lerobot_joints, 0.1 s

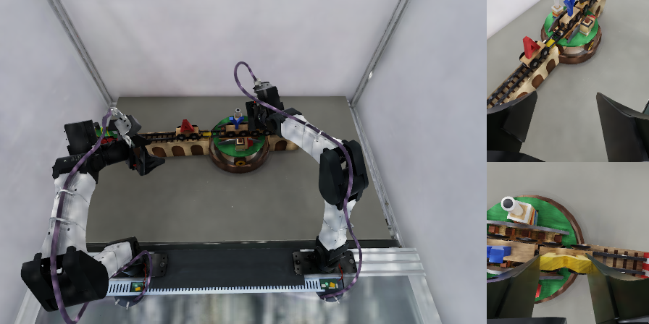R joints 25 107 87 -20 12 7, 477 -113 160, 76 15 -63, 20 -98 2, 61. L joints 12 60 56 -38 59 35, 281 228 254, 56 -75 -34, -80 -61 2, 84. Camera -184 -23 902, 54 -2 -84, -2 -100 2
{"right_j1.pos": 24.9, "right_j2.pos": 106.7, "right_j3.pos": 87.0, "right_j4.pos": -20.3, "right_j5.pos": 12.0, "right_j6.pos": 7.1, "right_grip.pos": 72, "left_j1.pos": 12.0, "left_j2.pos": 59.5, "left_j3.pos": 56.3, "left_j4.pos": -38.1, "left_j5.pos": 58.7, "left_j6.pos": 35.4, "left_grip.pos": 99}

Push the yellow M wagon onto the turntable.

{"right_j1.pos": 26.3, "right_j2.pos": 108.2, "right_j3.pos": 90.2, "right_j4.pos": -21.8, "right_j5.pos": 13.8, "right_j6.pos": 9.1, "right_grip.pos": 71, "left_j1.pos": 12.0, "left_j2.pos": 59.5, "left_j3.pos": 56.3, "left_j4.pos": -38.1, "left_j5.pos": 58.7, "left_j6.pos": 35.4, "left_grip.pos": 100}
